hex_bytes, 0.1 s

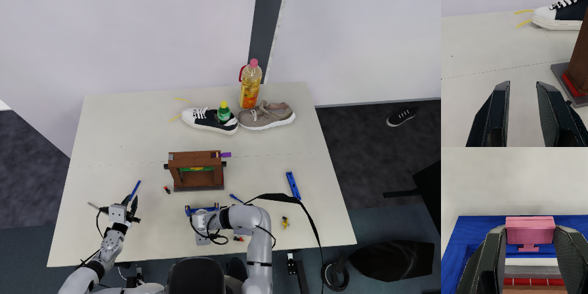R -62 1001 231, -2 96 28, -100 1 -9, 34. L -306 884 269, 15 20 97, 99 3 -16, 21. Camera 1035, 0 88 47, 100 -1 0

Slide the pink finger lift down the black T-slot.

8127FC81F800800800FFF800800800800800800C08
